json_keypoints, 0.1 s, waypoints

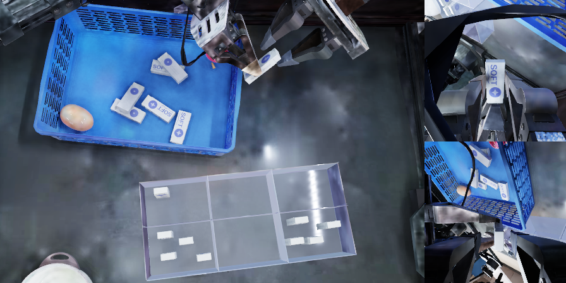R 274 -118 184, -29 69 -66, -40 -71 -57, 31. L 259 -89 169, -41 -70 -58, 81 1 -59, 20. Camera 1 0 729, 24 -4 -97, -1 -100 4
{"right": {"points": [309.1, -201.3, 263.7, 284.8, -99.9, 199.1, 264.2, -136.3, 169.9]}, "left": {"points": [309.0, -4.7, 238.4, 275.5, -88.8, 157.1, 243.3, -89.2, 180.5]}}

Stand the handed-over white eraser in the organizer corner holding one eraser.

{"right": {"points": [309.1, -202.0, 264.5, 284.2, -100.6, 200.2, 264.2, -136.4, 171.2]}, "left": {"points": [309.3, -4.0, 242.8, 268.1, -88.8, 167.9, 251.9, -88.9, 179.6]}}
